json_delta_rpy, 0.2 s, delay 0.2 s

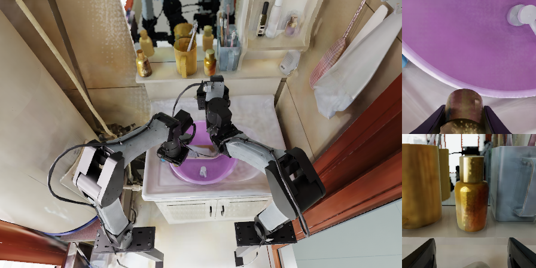R 445 -84 313, 100 1 7, 1 -100 1, 59. L 261 64 84, -2 -1 -100, -48 -88 1, 30. Camera -134 -32 870, 55 -1 -83, -5 -100 -2

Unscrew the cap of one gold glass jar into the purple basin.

{"left": {"position": {"x": -0.4, "y": 0.1, "z": -0.6}, "grip": 0.00}}
